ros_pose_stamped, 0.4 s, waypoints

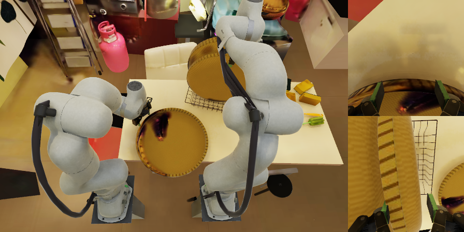R 585 -341 380, 3 -1 -100, -97 26 -3, 64. L 402 143 72, 1 0 -100, 82 -57 1, 87. Camera -191 -16 1193, 48 -2 -88, -2 -100 2
right_pose: {position: {x: 0.5848, y: -0.3410, z: 0.3801}, orientation: {x: -0.610, y: 0.792, z: -0.011, w: 0.007}}
right_gripper: {position: 0.0643}
left_pose: {position: {x: 0.4017, y: 0.1427, z: 0.0716}, orientation: {x: 0.887, y: 0.462, z: 0.005, w: 0.001}}
left_gripper: {position: 0.0873}

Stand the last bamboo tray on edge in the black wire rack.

right_pose: {position: {x: 0.5455, y: -0.3243, z: 0.4306}, orientation: {x: -0.647, y: 0.763, z: -0.002, w: 0.003}}
right_gripper: {position: 0.0876}
left_pose: {position: {x: 0.4247, y: 0.1939, z: 0.1357}, orientation: {x: 0.889, y: 0.458, z: -0.002, w: 0.000}}
left_gripper: {position: 0.0874}
